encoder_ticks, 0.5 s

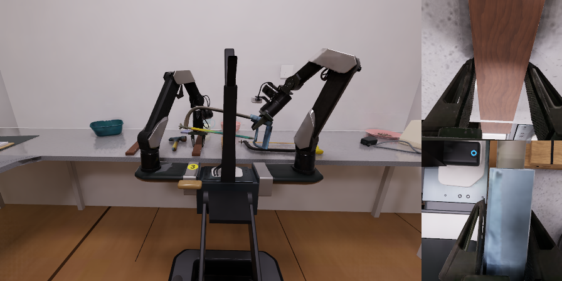R joints 45 68 -30 16 25 -39, 91 -131 173, -2 67 -74, 100 2 -2, 25. L joints -35 120 -65 33 2 -36, 253 148 23, -7 0 -100, 0 -100 0, 42. Camera -787 40 389, 95 3 -31, 4 -100 0
2557,2827,1707,2228,2337,1610,25,1645,3417,1305,2428,2073,1634,42

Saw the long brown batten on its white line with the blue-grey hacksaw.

2557,2827,1707,2228,2338,1610,0,1666,3425,1306,2424,2071,1657,0
